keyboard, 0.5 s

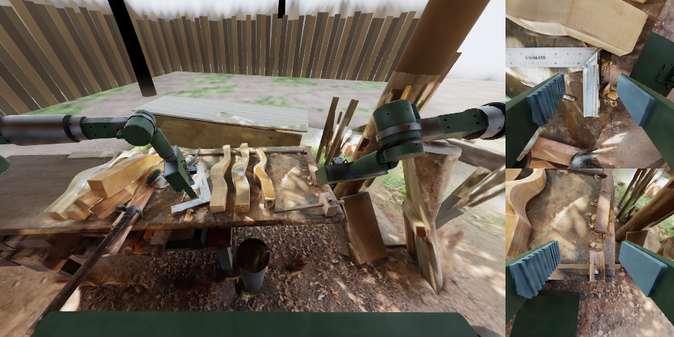R 264 383 401, 1 80 60, 99 -9 9, 68. L -230 448 419, 18 98 7, 37 0 -93, 63. Base. Head 0 40. Camera 544, 0 64 77, 100 0 0

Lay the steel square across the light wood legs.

R> d63 r10 s40 i3 l1 x3 B 0 0 -0.1
